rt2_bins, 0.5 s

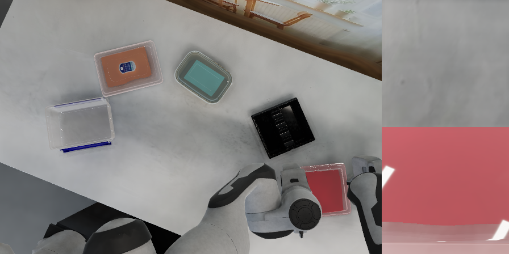R 538 -513 17, -11 19 -97, 87 49 0, 22. L 449 -351 13, 12 -20 -97, 86 50 0, 24. Camera 438 -14 973, 8 4 -100, 40 -92 0

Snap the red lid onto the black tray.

0 126 131 140 128 128 128 180 129 126 141 128 128 128 176
